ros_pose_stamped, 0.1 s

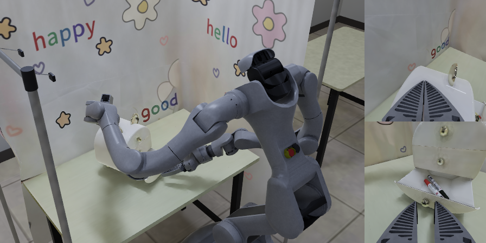R 382 142 52, 60 60 -53, 71 -71 0, 42. L 620 242 250, 52 -55 -65, -73 -69 -1, 0. Camera -794 1015 1332, 63 -53 -56, -64 -77 0
right_pose: {position: {x: 0.3819, y: 0.1418, z: 0.0521}, orientation: {x: -0.808, y: -0.335, z: -0.446, w: 0.187}}
right_gripper: {position: 0.0416}
left_pose: {position: {x: 0.6198, y: 0.2423, z: 0.2500}, orientation: {x: 0.835, y: -0.361, z: 0.383, w: 0.162}}
left_gripper: {position: 0.0000}

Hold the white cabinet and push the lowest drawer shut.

right_pose: {position: {x: 0.4048, y: 0.1486, z: 0.0529}, orientation: {x: -0.809, y: -0.335, z: -0.447, w: 0.185}}
right_gripper: {position: 0.0425}
left_pose: {position: {x: 0.6188, y: 0.2431, z: 0.2480}, orientation: {x: 0.836, y: -0.360, z: 0.381, w: 0.162}}
